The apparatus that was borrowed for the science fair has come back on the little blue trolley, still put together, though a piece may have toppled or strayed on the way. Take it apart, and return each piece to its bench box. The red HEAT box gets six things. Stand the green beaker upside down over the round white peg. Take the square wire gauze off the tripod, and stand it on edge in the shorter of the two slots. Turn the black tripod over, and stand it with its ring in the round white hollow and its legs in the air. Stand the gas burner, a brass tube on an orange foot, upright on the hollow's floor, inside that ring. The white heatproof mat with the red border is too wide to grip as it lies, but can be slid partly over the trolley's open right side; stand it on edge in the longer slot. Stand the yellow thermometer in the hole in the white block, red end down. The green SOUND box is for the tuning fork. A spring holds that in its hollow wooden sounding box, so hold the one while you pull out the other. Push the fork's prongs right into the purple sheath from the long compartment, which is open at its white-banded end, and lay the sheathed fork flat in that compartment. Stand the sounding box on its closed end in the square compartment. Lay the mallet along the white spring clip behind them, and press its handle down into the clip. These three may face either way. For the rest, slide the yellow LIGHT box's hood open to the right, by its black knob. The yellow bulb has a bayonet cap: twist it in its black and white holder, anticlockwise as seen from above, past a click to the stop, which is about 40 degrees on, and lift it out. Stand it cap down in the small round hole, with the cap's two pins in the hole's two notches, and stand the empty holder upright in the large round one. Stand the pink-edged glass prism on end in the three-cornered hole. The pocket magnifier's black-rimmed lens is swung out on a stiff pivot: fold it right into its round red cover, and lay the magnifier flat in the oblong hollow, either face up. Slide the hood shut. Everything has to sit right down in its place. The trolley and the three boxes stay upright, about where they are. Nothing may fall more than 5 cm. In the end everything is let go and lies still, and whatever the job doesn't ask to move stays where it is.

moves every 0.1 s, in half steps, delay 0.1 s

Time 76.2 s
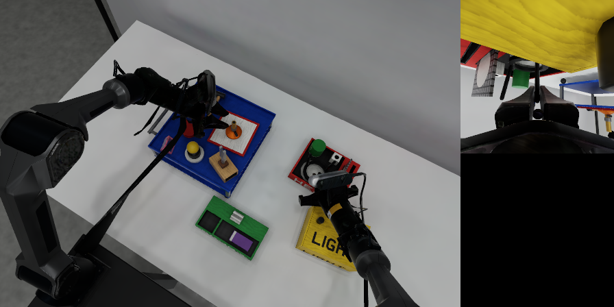C567 R557689317490558581402507483006 L496668349577563500500500600029

R497494506505498501495
R496494505505498501495
R498494504
R499496503
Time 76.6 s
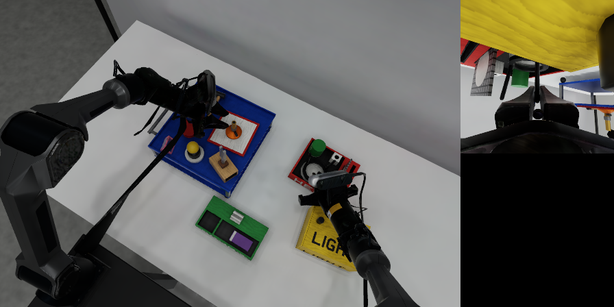C567 R557689317489557582402507483006 L496668349577563500500500600029

hold
hold
hold
hold
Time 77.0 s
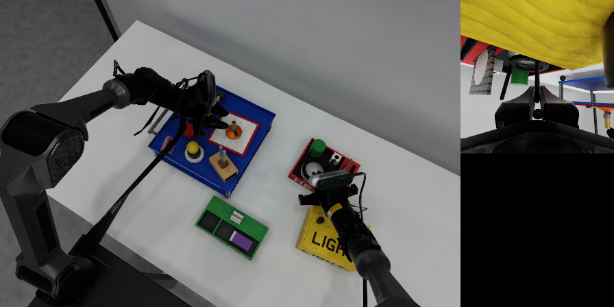C567 R557688317489556582402507482006 L496668349577563500500500600029

hold
R498504497
R498508492497500502495
R498510492
R497516490
R497520488
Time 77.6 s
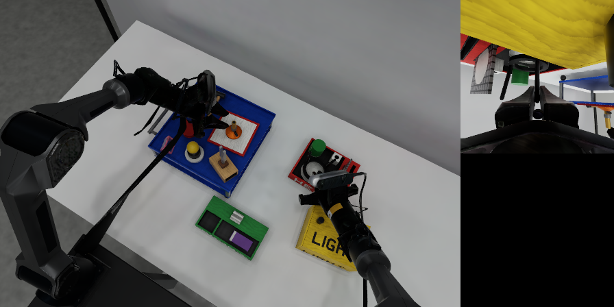C567 R557688318489555583402507482006 L496668349577563500500500600029

R494524490
R491522492497498499495
R489512497
R487502501499498498495
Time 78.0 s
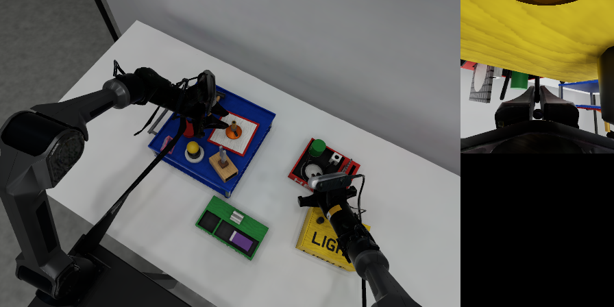C567 R557691317489556582402506482006 L496668349577563500500500600029

R488504503
R491508501
R492512502
R492512502
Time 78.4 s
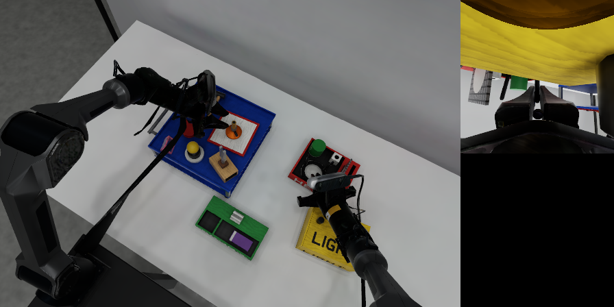C567 R557691317489556582402507482006 L496668349577563500500500600029

R498508501
R504506500499500498495
R502506499
R499506498
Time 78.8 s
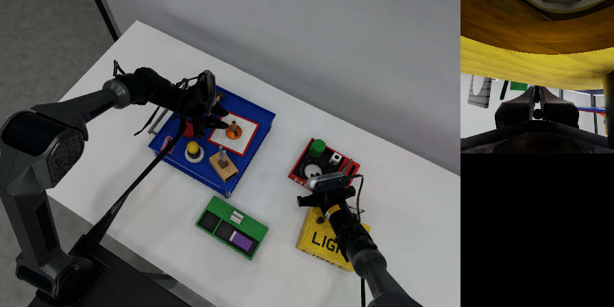C567 R557692317489556582402507482006 L496668349577563500500500600029

R499506498
R499506498
R499506498
R499506498
R499506498
R499506498
R499504498
R499504498
R499504498
R499504498
R499504498
R499504498
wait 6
R500502500500500500514 L523510496497502499500
R500502500500500500509 L544520493
L542520492
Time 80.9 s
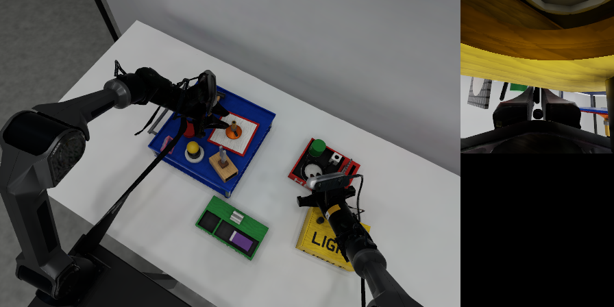C567 R557693317489556582402508482012 L497669349577563500501500600029

R500480488 L535518493
R502466480 L527514498
R501460474503498498500 L524510502
R505460476 L515506503
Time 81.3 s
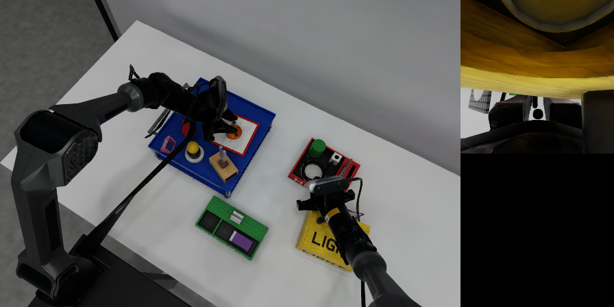C567 R557693314490558581402507482015 L502673348577564498502500600029

R505462481506498499500 L508502502
R504468484 L502500503
R504470486 L500500504
R502470487 L497498506
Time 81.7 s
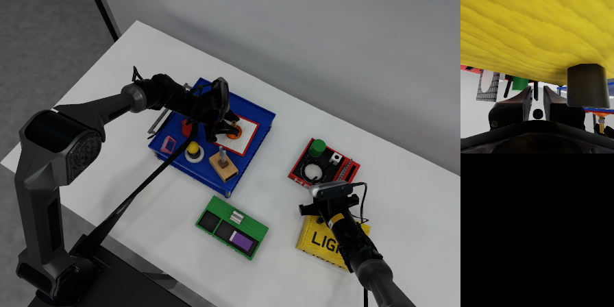C567 R557690311490558581402508482015 L503674348577564498502501600029

R501472490 L497498506500496500500
R501478497 L499496505500496500492
R501482506505500501500 L499498505500498500492
R500482507 L500496504500498500475
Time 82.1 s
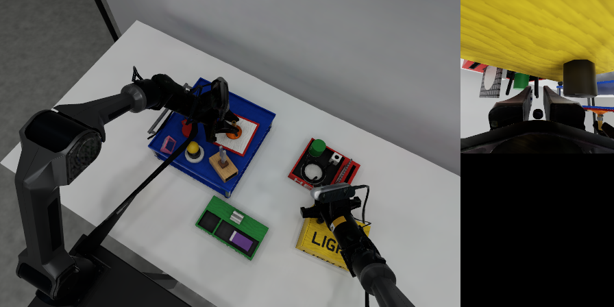C567 R558689309490558581402508483015 L503675348577564499501500600024

R500482507 L499496503500498500478
R500484507 L499498503500498500490
R500482507 L499498503500498500489
R500482507 L499498503500498500489
R500484507
R500486504
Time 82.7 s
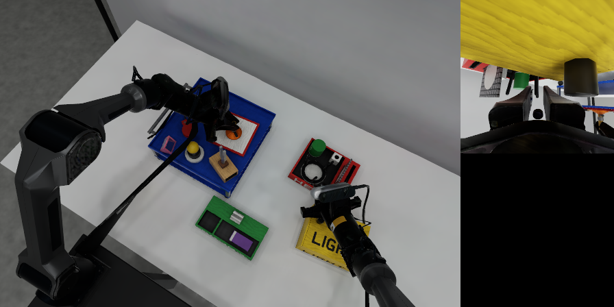C567 R558689310490558581402508483015 L503674348577564499501501600012

R499488503
R501492502
hold
hold
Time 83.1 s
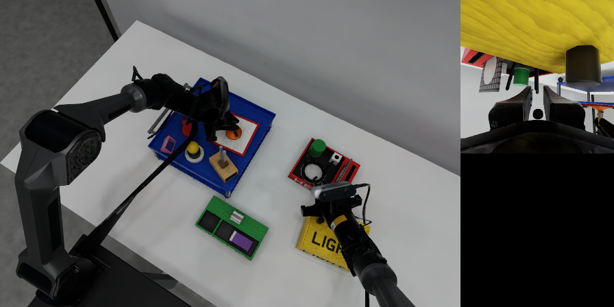C567 R558687310490556582402508482015 L503674348577564499501501600012

hold
hold
hold
hold
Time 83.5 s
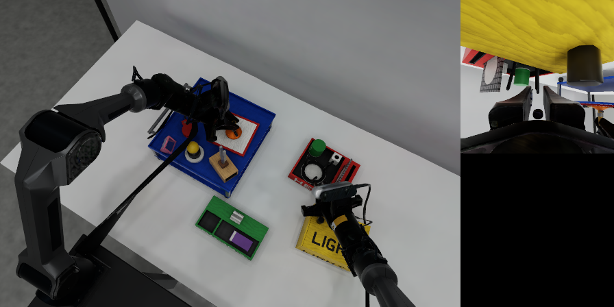C567 R558687310490556582402508483015 L503674349577564500500500600012

hold
R505480488498504497500 L515474486498504501490
R511460475496508493500 L532448475497504502490
R515446459492512491500 L558454469498504504490
R521448448491516492500 L581470464498502504490
R520456447489518493500 L587488466497502506490
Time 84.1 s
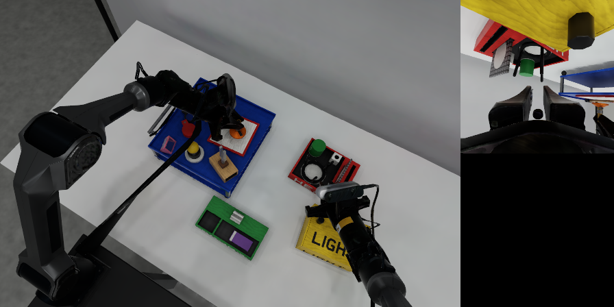C567 R560678307495556582402511486015 L507670347575566499500502600012

R519460445489518493500 L586502469499500505490
R520460442492516493500 L587512470499498505490
R519460441492516493500 L585514471
R520460440493516495500 L588514472501496502490
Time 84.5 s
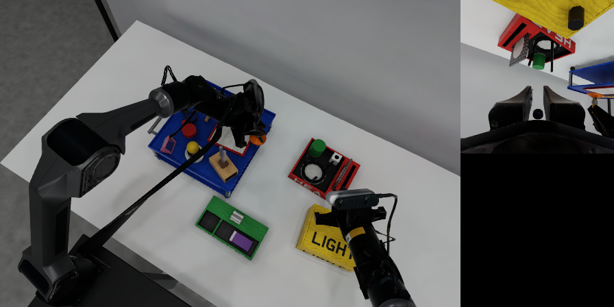C567 R563668299505558581401515495015 L521670341573568499500502600012

R523462436491518496500 L588512472
R526466437492518498500 L588510472503496501490
R529468435492520498500 L587510470502494499490
R532468435493520500500 L587510470502494496490
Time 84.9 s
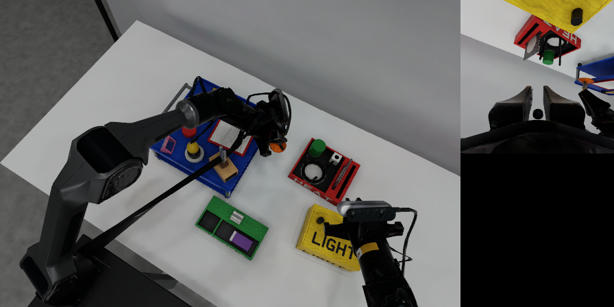C567 R567658291514558580402518504015 L535672337572569501497501600012

R532468435494520501500 L587510470502494496490
R528502437485518502500 L587516470503494494490
R523538440473516502500 L586520469502494492490
R520564440463514501500 L585524467502494492490
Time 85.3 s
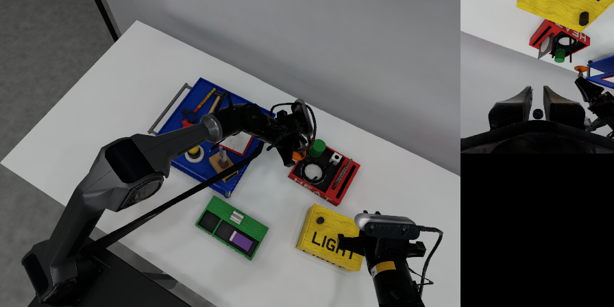C567 R571652282522560577403518513015 L548675333574568505494500600012

R524538430469518502500 L569542471500494493490
R527504424479520503500 L554558478500494493490
R526484425487520505500 L541562483501496495490
R526480425489522509500 L524570486
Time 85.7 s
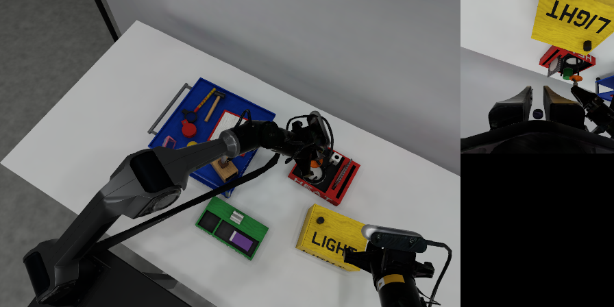C567 R576654272529569567404520521015 L559679330577563509489499599012

R525482420489524509500 L511580482
R525486423491522508500 L509554488
R525490420490524511500 L510520494
R523490417489526513500 L510500497
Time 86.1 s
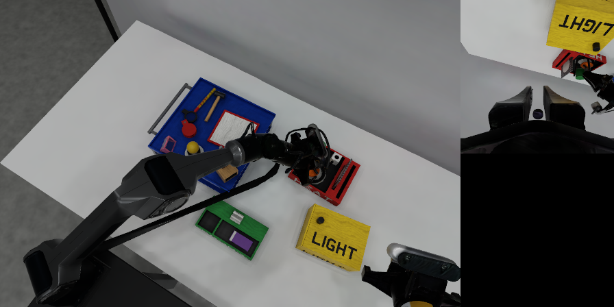C567 R581648261536571561407518533015 L560692328575565508489501599012

R519494422487524514500 L510494497
R518492420487524514500 L509494495
R517490418488526516500 L509496495
R513488430490524515500 L509496495
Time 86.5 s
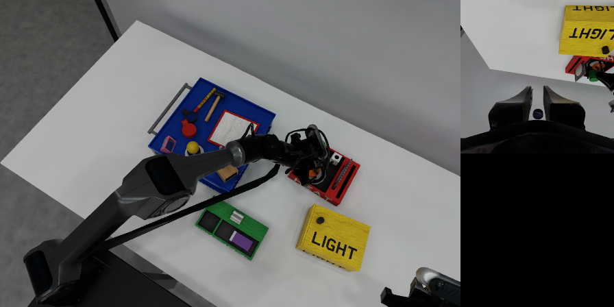C567 R585644249540575553413514546015 L560692328576565508489501599012

R512482433492524518500 L507496496
R509482437495522519500 L505496497
R507482440495520519500 L503498498
R498492462496512514500
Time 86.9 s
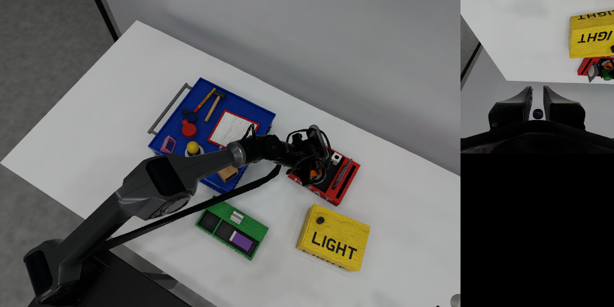C567 R589640238541579545420508559015 L561691327576564508489500599012

R496492470495510512500
R496492472497508511500
R496490472497508511500
R495492475497506511500
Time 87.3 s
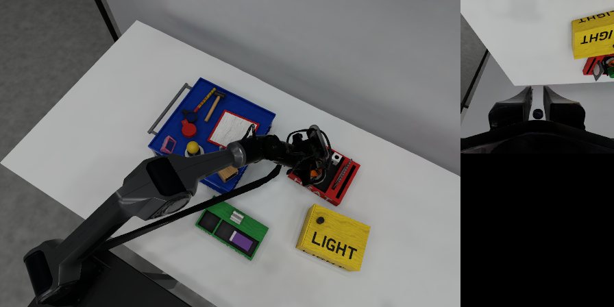C567 R589637232541581542424505565015 L561691327576564508489500599012

R495496480496504509500
R494496482498504508500
R494498485498504508500
R494496485498504508500
